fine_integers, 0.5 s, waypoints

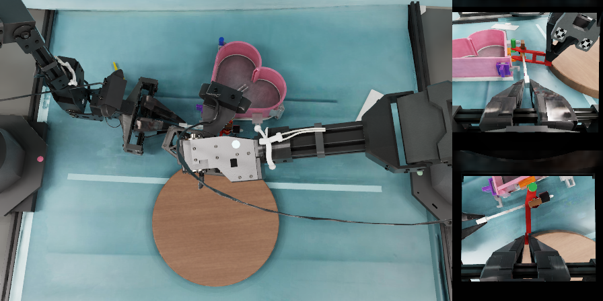R 32 40 46, 30 -10 -95, -35 -94 -1, 5. L 90 105 37, -14 -98 -15, -99 14 -3, 7. Camera -184 37 815, 27 -3 -96, 2 -100 4
3199,4010,4624,30058,-5411,4861,546,8991,10483,3693,11893,-14095,10565,743

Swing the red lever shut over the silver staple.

3195,4049,4647,30073,-5415,4856,0,9587,10379,3753,11485,-14404,10043,0
